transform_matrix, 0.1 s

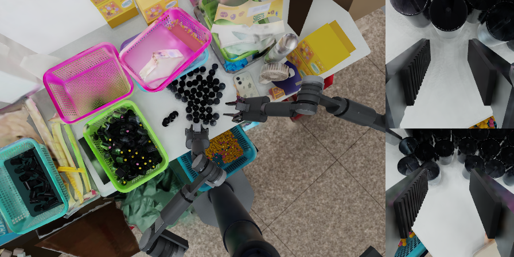R 545 -203 112, 34 41 -84, 77 -64 0, 39. L 544 -53 31, 33 -17 -93, -46 -89 -1, 35. Camera 513 -21 975, 4 -1 -100, -47 -88 0
right matrix: 0.538 0.770 0.344 0.545 0.650 -0.638 0.412 -0.203 0.536 0.002 -0.844 0.112; gripper: 0.039
left matrix: 0.823 -0.461 0.331 0.544 -0.430 -0.887 -0.166 -0.053 0.370 -0.006 -0.929 0.031; gripper: 0.035

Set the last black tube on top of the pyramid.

right matrix: 0.537 0.770 0.344 0.545 0.651 -0.638 0.411 -0.203 0.536 0.003 -0.844 0.113; gripper: 0.040
left matrix: 0.821 -0.462 0.335 0.554 -0.429 -0.887 -0.172 -0.058 0.376 -0.003 -0.926 0.033
